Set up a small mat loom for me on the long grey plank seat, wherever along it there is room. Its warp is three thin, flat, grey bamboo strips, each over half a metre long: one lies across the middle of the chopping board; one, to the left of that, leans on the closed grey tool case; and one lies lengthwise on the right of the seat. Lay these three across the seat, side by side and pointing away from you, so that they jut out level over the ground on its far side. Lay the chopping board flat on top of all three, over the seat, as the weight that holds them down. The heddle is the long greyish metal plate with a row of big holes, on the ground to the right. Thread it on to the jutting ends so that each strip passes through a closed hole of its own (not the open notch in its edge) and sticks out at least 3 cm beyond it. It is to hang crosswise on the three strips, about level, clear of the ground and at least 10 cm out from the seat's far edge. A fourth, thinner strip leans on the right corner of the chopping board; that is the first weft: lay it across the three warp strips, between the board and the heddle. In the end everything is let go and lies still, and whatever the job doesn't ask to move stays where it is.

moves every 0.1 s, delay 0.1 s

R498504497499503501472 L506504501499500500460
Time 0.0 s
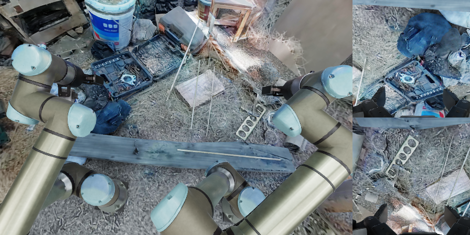C562 R598657360503587549401498510087 L416659374505588547400502507088

R495509495498506502472 L512507502499500500460
R488522487496514504472 L529517504497501501460
R483531482495520506488 L541525506495501501466
R476543473492528508500 L556534508493501501480
R473548470491532510500 L561538509492501501491
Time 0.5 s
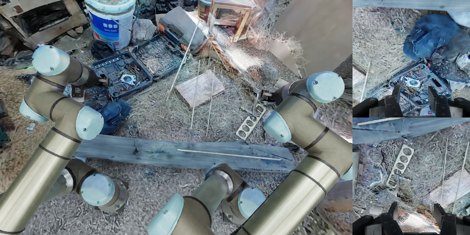C562 R594666355507590544404493529059 L427665375504590543400501508042

R469554467490535511500 L566540510492502501500
R469554467490536511500 L567540510492502501500
R469555466490536510500 L567540510493501501500
R470554466490536510500 L567541509492501501500
R472555468491535510500 L567540510492501501500
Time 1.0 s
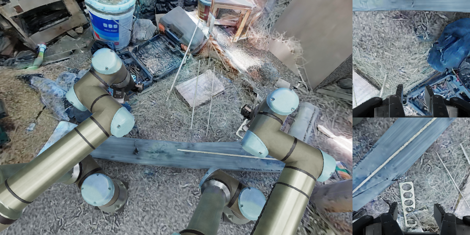C562 R580689341510596525435488575059 L456683379503595532401500510037

R473554471491534511500 L567540510492502501500
R476557474490534511500 L568539510493502501500
R478558477490534511500 L567540509493502500500
R483555482491531509500 L568540509492501500500
R487549487493527508500 L567540510492501501500
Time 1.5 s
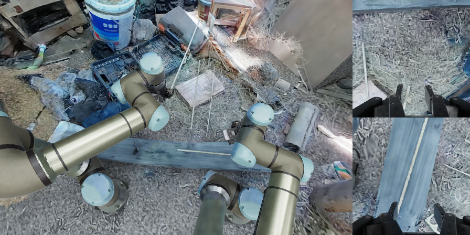C562 R569715329502600507485494599059 L486701383502598520401500512037

R492535493495518506500 L565541510492501501500
R495524496496513504500 L562543509492502501500
R498510498498505502500 L557549507492502501500
R499505499 L554553507492502501500
L544554506493501501500
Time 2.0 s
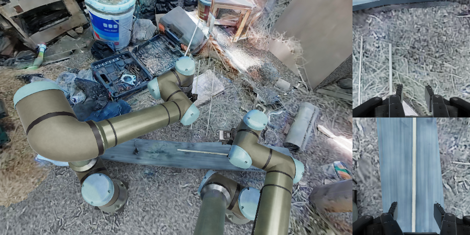C562 R566727326495600501509500600059 L514721386501600508401500515037

L537551505494501500500
L524538503496501500500
L517526502497501500500
L508510501
L504505500
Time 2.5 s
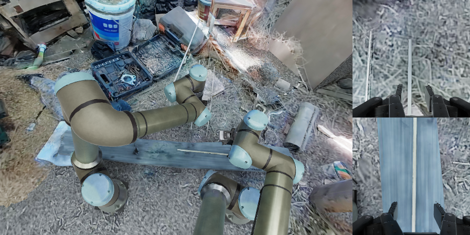C562 R566727326495600501509500600059 L526739388500600500401500516037

hold
hold
R500507500 L502504502
R500514500 L502508505
R499524500 L504518512500499500500
R499527500 L504524517
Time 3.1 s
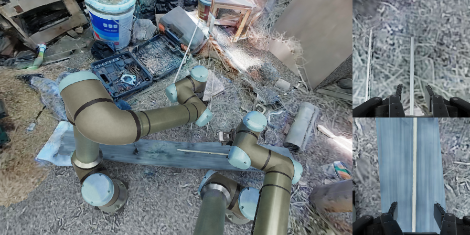C562 R566730326495600501509500600059 L527741389500600500401500516037

R499527500 L503525515
R499522500 L501520510
R499518500 L500517505
R499516500 L500517502
R500509500 L500516501
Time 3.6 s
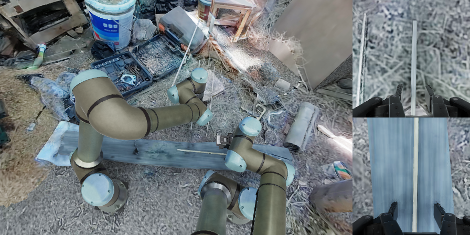C562 R565741326495600500509500600059 L528750393500600500401500515037

R500504500 L500514500
L500509500
L499504500
hold
hold
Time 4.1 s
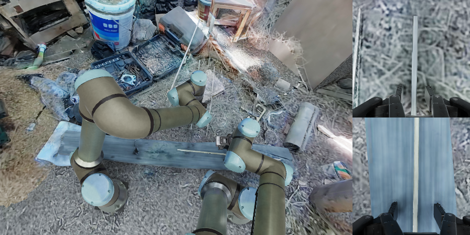C562 R565743326495600500509500600059 L528754393500600500401500515037

R500500500500501500460 L500501500500499500463
R500500500500501500460 L500501500500499500463
R500500500500501500460 L500500500500499500465
R500500500500500500460 L500500500500500500480
R500500500500500500472 L500500500500500500492
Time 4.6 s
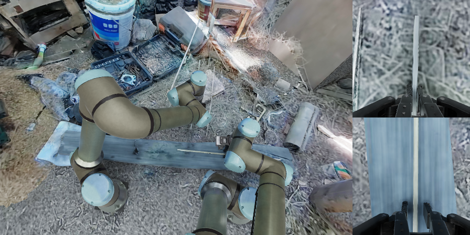C562 R565743326495600500510500600023 L528755393500600500401500515009

R500500500500500500481 L500500500500500500492
R500500500500500500492 L500500500500500500492
R500500500500500500492
R500500500500500500492
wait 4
L500493500
L500486499
L500466497
L500451496
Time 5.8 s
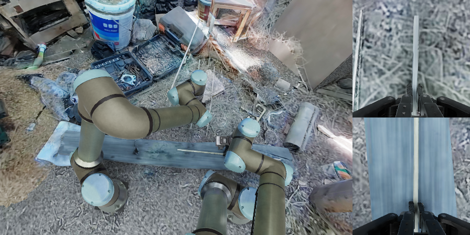C562 R565743326495600500510500600008 L528752393500600500401500515009

L499441488
L497443481
L490460461500499500492
L484477447
L478493432500498501492
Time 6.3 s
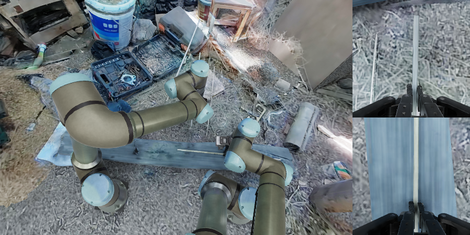C562 R565743326495600500510500600008 L525731384499600500401500514009

L478496430
L477499427501498501492
L477499428501498501492
L476499427
L476500427500498501492
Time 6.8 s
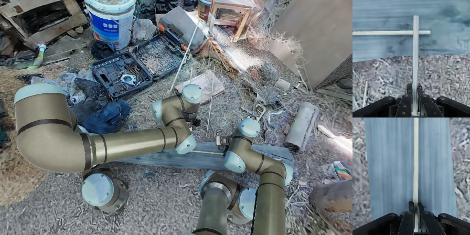C562 R565743326495600500510500600008 L514730352498600500401498511009

L476500427
L477500427500498501492
L476500427500498501492
L476500427
L477501431500498501492
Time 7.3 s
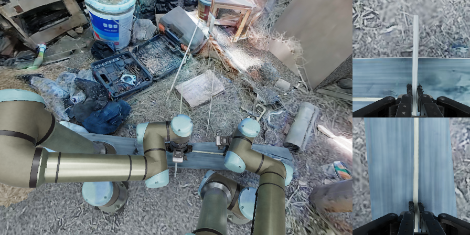C562 R565743326495600500510500600008 L502730320496600500400496508009

L480502436
L486506453
L490509465
L495511479
L497511481
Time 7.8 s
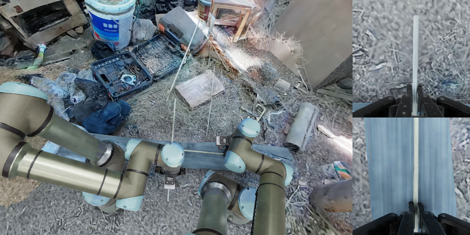C562 R565743326495600500510500600008 L494733297495600500400495506009

L499513485
L498515485
L499515487
L499514489
L500508493
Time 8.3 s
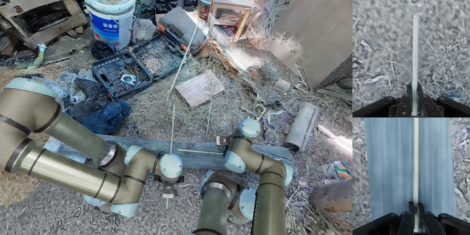C562 R565743326495600500510500600008 L493740290495600500400495506009

L500503497
hold
hold
L501500499500499500514
L501500499500499500514
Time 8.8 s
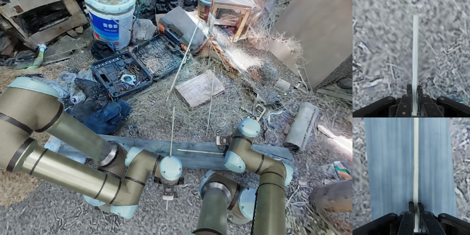C562 R565743326495600500510500600008 L493741290495600500400495506009

L500500499500499500514
L500499499500500500505
hold
hold
hold
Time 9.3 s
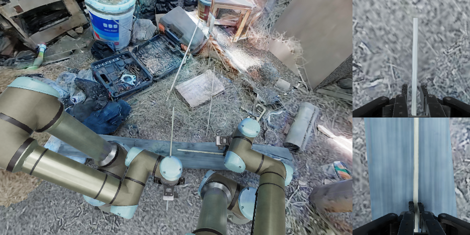C562 R565743326495600500510500600008 L493740290495600500400495505022

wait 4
L500494501
L500487501
L500470503
L500459506
L498462527501502499514
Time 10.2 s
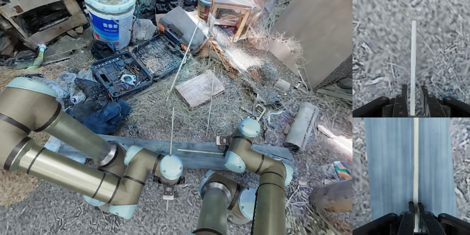C562 R565743326495600500510500600008 L493734290494600500400494505022

L496475548503503499514
L493488568504504498514
L492491572504504498500
L491494575503505498500
L492494575503505499500
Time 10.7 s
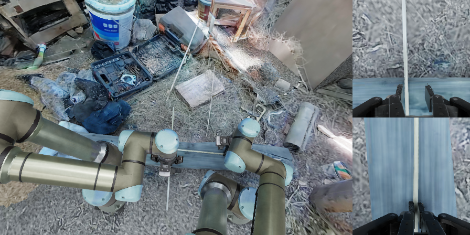C562 R565743326495600500510500600008 L491725314497600505401496510037

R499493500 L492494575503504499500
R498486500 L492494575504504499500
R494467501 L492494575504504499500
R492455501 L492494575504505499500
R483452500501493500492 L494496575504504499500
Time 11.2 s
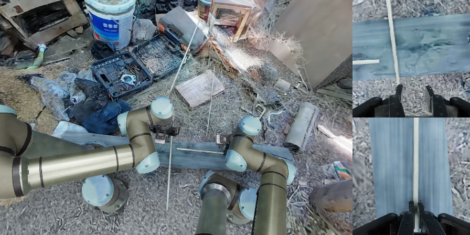C562 R564736326495600500510500600005 L488722347499599510402497517037

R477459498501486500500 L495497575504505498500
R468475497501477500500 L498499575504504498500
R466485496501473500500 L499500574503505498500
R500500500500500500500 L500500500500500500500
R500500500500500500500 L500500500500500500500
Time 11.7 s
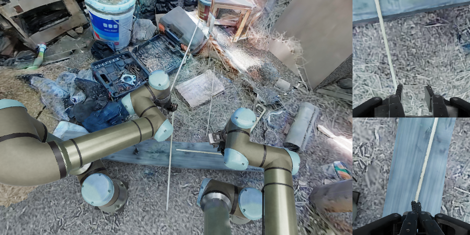C562 R553722325495600500484499599000 L488721379502599515403499524037

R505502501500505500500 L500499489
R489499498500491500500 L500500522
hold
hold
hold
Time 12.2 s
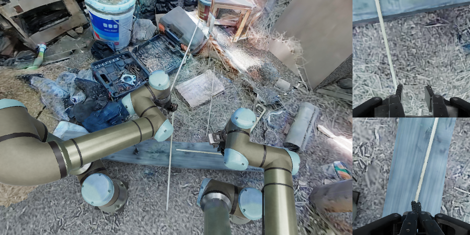C562 R554723325495600500486499599000 L488721377502599515403498523037

hold
R505502501500503500540 L500500507
R509504501500506500540 L500500514501501500500
R520510502499513500540 L501501534502502499500
R527513503499517500540 L502502547502503499500
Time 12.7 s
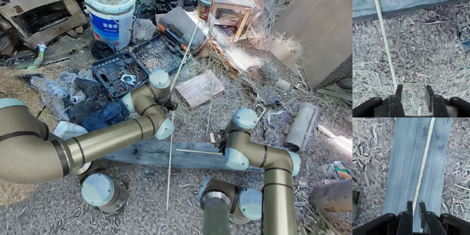C562 R556723326495600500491499600019 L488721380502599516403498524037

R526513503499516500534 L504505563503503499500
R519510502500512500521 L506506568503504499500
R508505500500506500508 L509509572504504499500
R504502500 L511510572503505499500
L513513571503504499500
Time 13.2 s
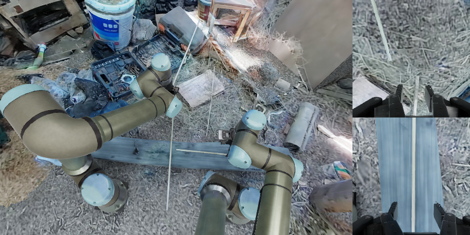C562 R564727326495600501510500600059 L492724408505598520405499530037

L514513572503505499500
L514513566503504499500
L513512561503504499500
L510510547502502499500
L508508538502502499500
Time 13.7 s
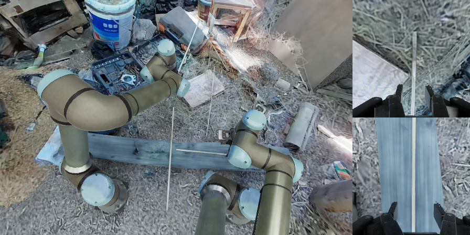C562 R564727326495600501510500600059 L498729437508597524407499536037

L505506524
L503505518
L501503509
L500502505
hold
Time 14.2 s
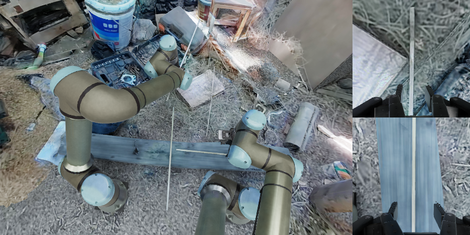C562 R564727326495600500510500600059 L501731446509596526407499537037

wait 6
R499507500
R499514500
R498524499
R499528499
R498528499
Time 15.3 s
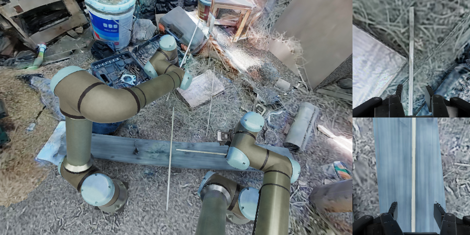C562 R564732327495600501510500600059 L501731447509596526407499537037

R499524500
R499519499
R499516499
R499510499
R499505500
